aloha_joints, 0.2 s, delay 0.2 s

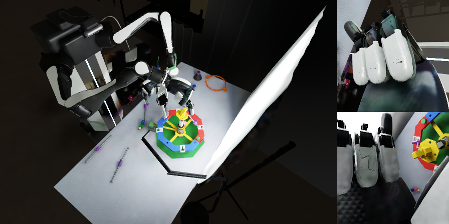R joints 19 -101 80 -39 -59 -94, 560 39 391, 42 -47 -77, -58 -80 17, 90, tips 35 125 70, 36 9 77, 23 74 8, 39 72 -5, 53 72 -17. L joints 57 -48 57 86 -73 91, 263 144 93, 24 -32 -92, -67 -73 8, 56, tips 28 -113 74, 30 -32 77, 20 -74 9, 32 -73 -5, 47 -73 -20. Camera 792 -290 1024, -36 40 -84, 74 67 0
[0.990, -0.842, 0.999, 1.503, -1.276, 1.596, 0.59, 0.028, -0.113, 0.074, 0.030, -0.032, 0.077, 0.020, -0.074, 0.009, 0.032, -0.073, -0.005, 0.047, -0.073, -0.020, 0.338, -1.769, 1.400, -0.680, -1.025, -1.646, 0.95, 0.035, 0.125, 0.070, 0.036, 0.009, 0.077, 0.023, 0.074, 0.008, 0.039, 0.072, -0.005, 0.053, 0.072, -0.017]

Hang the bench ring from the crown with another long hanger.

[0.960, -0.855, 0.989, 1.609, -1.247, 1.565, 0.66, 0.028, -0.113, 0.074, 0.030, -0.032, 0.077, 0.020, -0.074, 0.009, 0.032, -0.073, -0.005, 0.047, -0.073, -0.020, 0.338, -1.769, 1.400, -0.680, -1.025, -1.646, 1.00, 0.035, 0.125, 0.070, 0.036, 0.009, 0.077, 0.023, 0.074, 0.008, 0.039, 0.072, -0.005, 0.053, 0.072, -0.017]
